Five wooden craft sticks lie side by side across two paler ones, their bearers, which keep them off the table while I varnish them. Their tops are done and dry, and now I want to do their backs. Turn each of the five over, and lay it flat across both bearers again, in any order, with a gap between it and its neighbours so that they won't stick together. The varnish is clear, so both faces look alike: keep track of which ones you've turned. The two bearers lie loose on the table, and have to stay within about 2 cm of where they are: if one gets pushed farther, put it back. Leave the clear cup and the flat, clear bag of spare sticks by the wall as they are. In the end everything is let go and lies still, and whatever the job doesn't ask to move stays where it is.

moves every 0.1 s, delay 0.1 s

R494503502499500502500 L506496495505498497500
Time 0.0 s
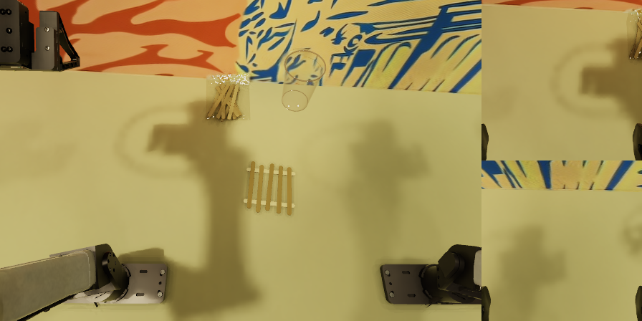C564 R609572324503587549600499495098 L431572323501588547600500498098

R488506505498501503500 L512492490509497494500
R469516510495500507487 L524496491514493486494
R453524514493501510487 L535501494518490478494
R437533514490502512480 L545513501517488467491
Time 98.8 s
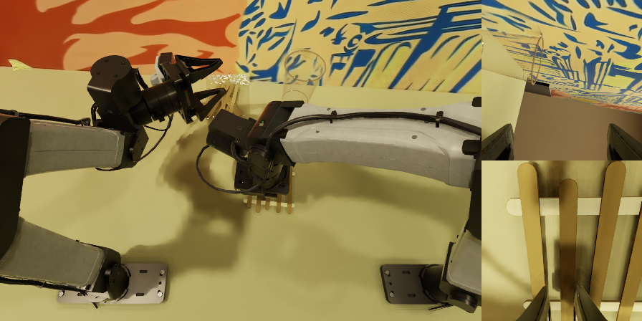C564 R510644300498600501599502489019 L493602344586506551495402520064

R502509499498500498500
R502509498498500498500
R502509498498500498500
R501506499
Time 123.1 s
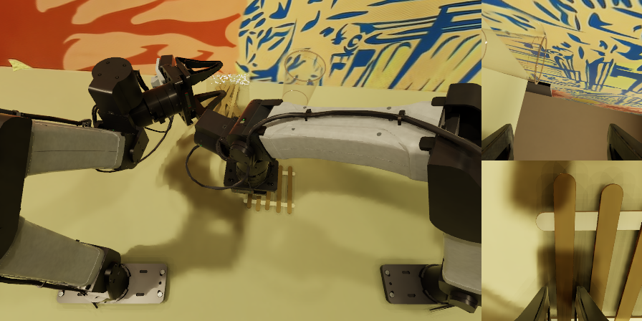C564 R506646302501600499599499489020 L493603344586507550495402521064

R502506499 L501496502
R502506499 L501496502
R502506499 L500496502
R502506499 L500496502
R502506499 L500496502
R502506499 L500496502
R502506499 L500496502
R502506499 L500496502
R503506499 L500497501
R503506499 L500498501
R503506499
R503506499
R503506499499500499488
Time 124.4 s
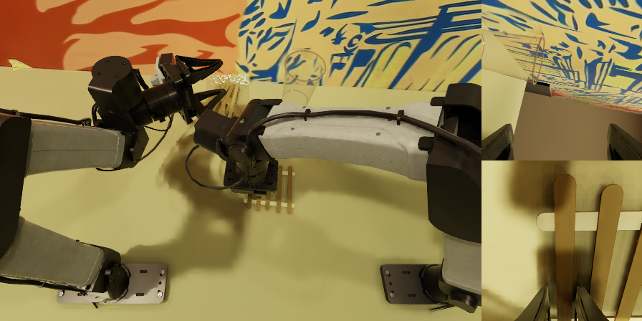C564 R506646302501600499599499489020 L493602344586506551495402521064

R503506499499500499488
R504506498
R504506498
R504506498
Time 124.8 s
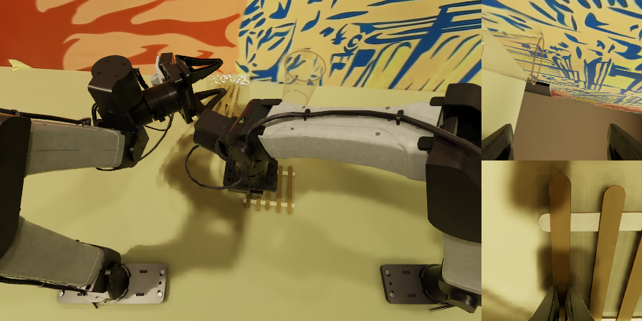C564 R506646302501600499599499489008 L493602344586506551495402520064

R504506498
R504506498
R504506498
R504506498
R504506498
R504506498
R504506498
R504506498
R504506498
R501493500501500502500
R497479501503500505500
R497475502503500506500
R496471502504500508500
R494463508504503512500 L501500499
R495457512504506515500 L502500498500501500500
R487457519503511526500 L505500497
R482460525500516535500 L508501495499503500500
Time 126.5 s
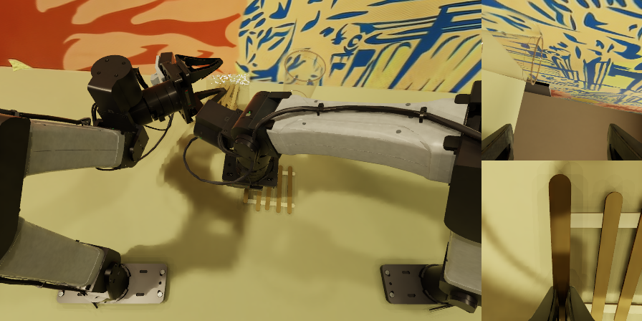C564 R504642303495600502599505489008 L493602344586506551495402520064

R484462526496518541500 L511501493499504500500
R486464523493517543500 L513501492499504500500
R492460519491513544500 L515501490499505500500
R497456516491510544500 L516502489499505500500
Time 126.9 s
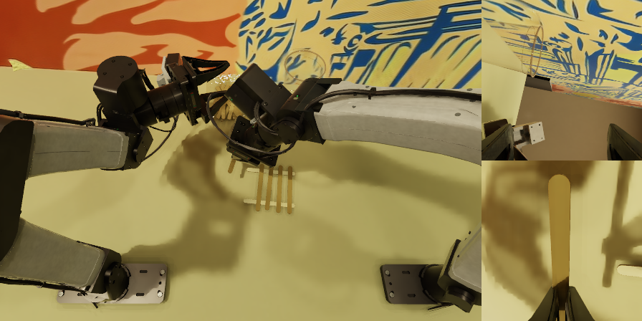C564 R497633319453587514583549473008 L497601342588506547496402520064

R505448510492506545500 L517502488499506500500
R511443505494502545500 L518502487499506500500
R521441495496497543500 L519502486499506500500
R528440488498493541500 L519502485499507500500
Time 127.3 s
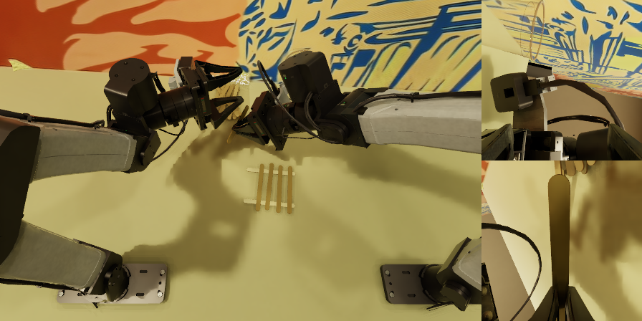C564 R499621329420556522548581467008 L502601338591506541497402520064

R534443475501489537500 L518502485499507500500
R538445467503486533500 L518502485499506500500
R535452459505484527500 L518504484499507500500
R531453457507484523500 L518507482498507501500
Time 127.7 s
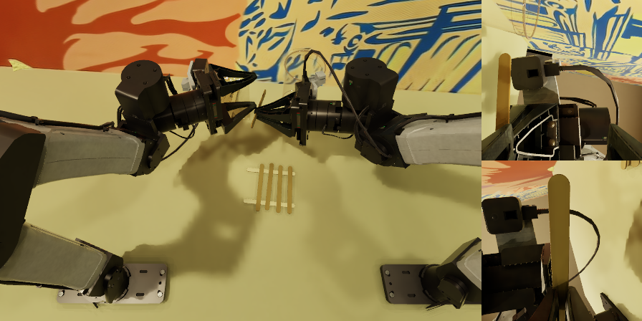C564 R508609329406524523517595473008 L508600334594505535498402519064

R515477459502484514500 L516507484498506501500
R502497464496485506500 L515507484498506501500
R498502475496490502500 L513507486498505501500
R500502484498494501500 L511508487498505501500
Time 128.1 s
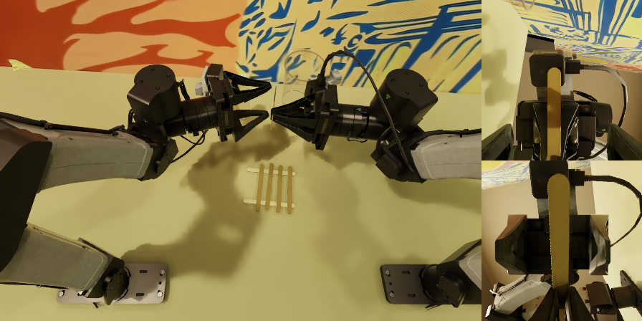C564 R514600321401503514501598481008 L514600328596504527499402519064

R501498486500495501500 L510508489498504501500
R500497487500495501500 L508508490498504501500
R500497487500495501500 L506508492497503501500
R500497486500495501500 L504508494497502502500
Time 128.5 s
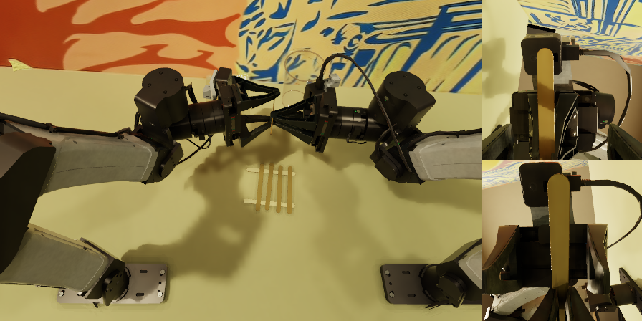C564 R514601321401504513501598480008 L517600325597504522500402519064

R500497486500495501500 L503508496498501502486
R500497486500495501500 L502507497498501501486
R501497487500495501500 L501506498499500501493
R501497487500495501500 L500506499
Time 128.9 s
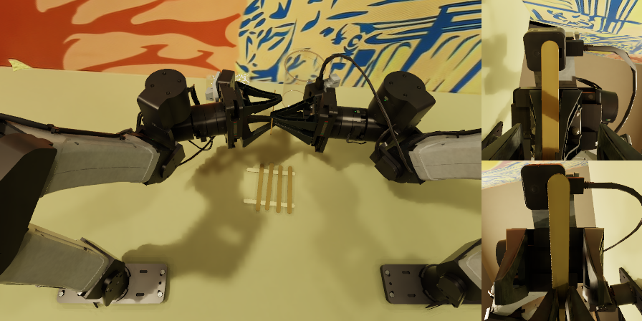C564 R514601320401504513501598480008 L518600324598505521501402520051

R500495489500496501500 L500506499
R500495490500497501500 L500506499
R501495491500497501500 L500506499499500501483
R501495491500497501500 L500506499499500501483
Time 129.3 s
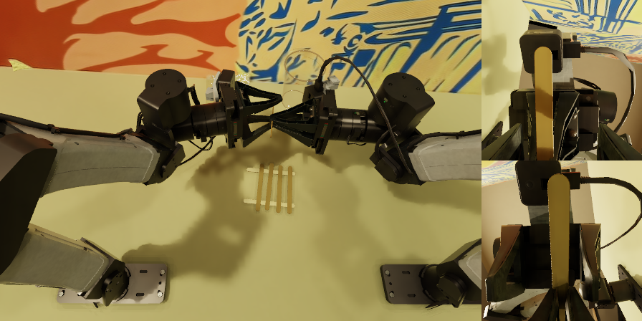C564 R514601319401504512502598480008 L518600324598505521501402520046

R501494491500497501500 L500506499498500501492
R501495491500497501500 L500505499
R501495491500497501500 L500505499
R501495491500497501500 L500505499
R501495491500497501500 L500505499
R501495491500497501500 L500505499
R501495491500497501500 L500505499
R501495491500497501500 L500505499
R501496492500497501500 L500505499
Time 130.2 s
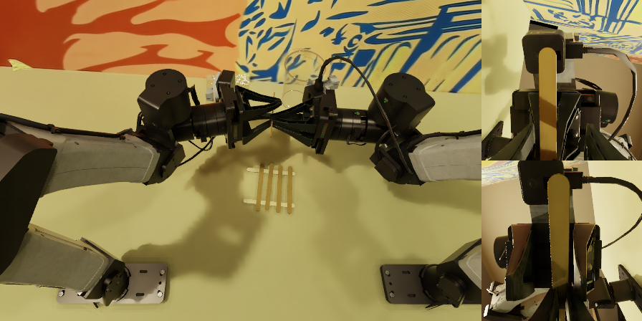C564 R514601319401504512501598480008 L518600324598505521501402520034

R501496493 L500505500
R500496495 L500505500
R500496497 L499505500
R500496498 L499505500
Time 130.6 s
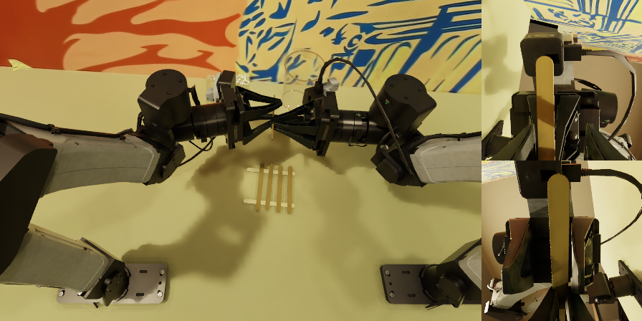C564 R515601318401504510502598479008 L519600323598505521501402521034

R500496498 L499505500
R500496498 L500505500
R500496498 L500505500
R500496498 L499505500
R500496499 L500505500
R500496500 L500505500
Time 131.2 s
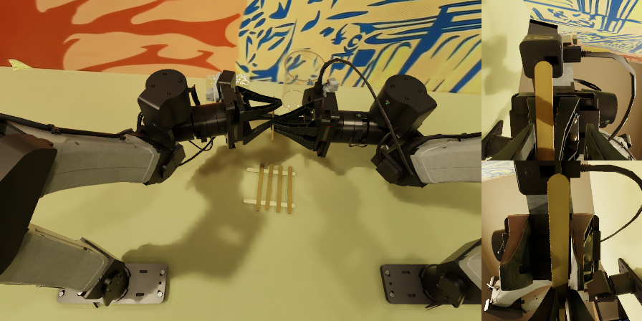C564 R514601317400504509502598479008 L519600323598505521501402520034

R500497501 L499505500
R500498501 L500505500
R500498501 L500505500
R500498501 L500505500
R500498501 L500505500
R501497502 L500505500
R501497502 L500505499
R500498502 L500505499
R500499502 L499505499
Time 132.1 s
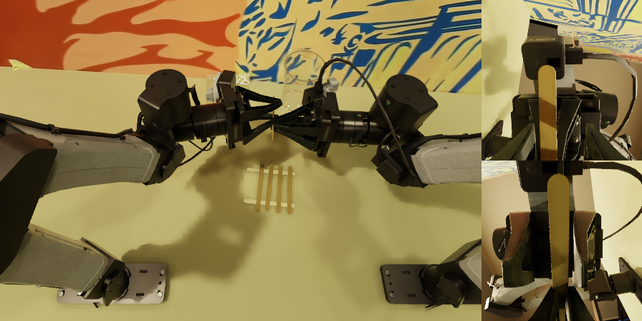C564 R514600317400503508501598479008 L519600323598505521501402520034

R500499502 L499505500
R500499502 L499506499
R500499502 L499506500
R500499502 L499507500
R500499502 L498509500
L498508500
L498508499
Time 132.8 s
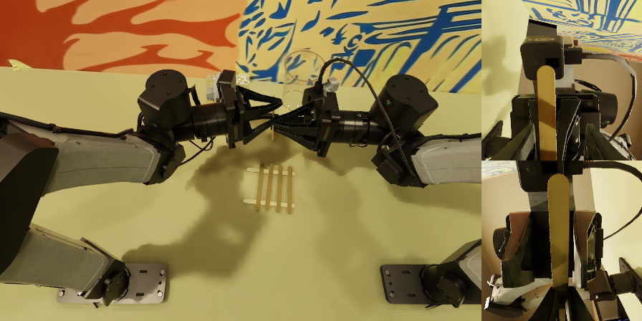C564 R514600317400503508501598480008 L519600323598505521500402520034

R500499502 L499508499
R500499502 L499508499
L499508499
L499508499
L499508499
L498507499
L498506499
L499505499
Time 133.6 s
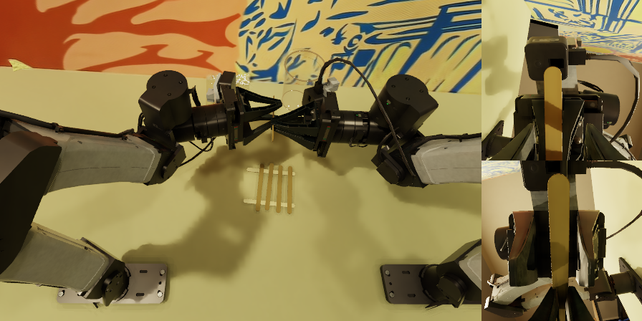C564 R514600317400503508501598480008 L519601323598505521501402520034

L499504499
L499504499
L499503499
L499503499
L499503499
L499503499
L499503499
L499502499
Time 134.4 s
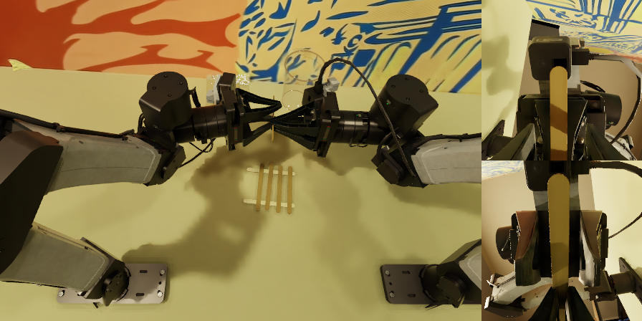C564 R514600317400503508501598480008 L519602323598506520501402521034

hold
hold
hold
hold
L500500500501500500473
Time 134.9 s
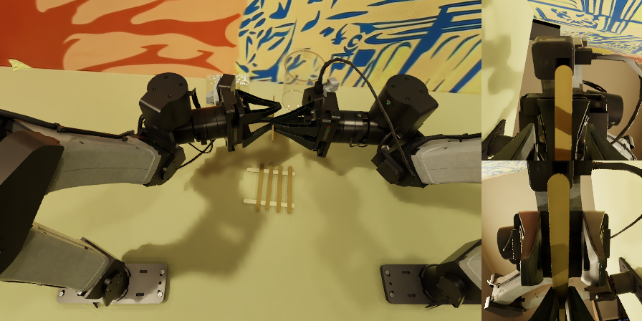C564 R514600317400503508501598480008 L518602323598506520501402522034

L500499500501500500473
L500499500501500500489
hold
hold
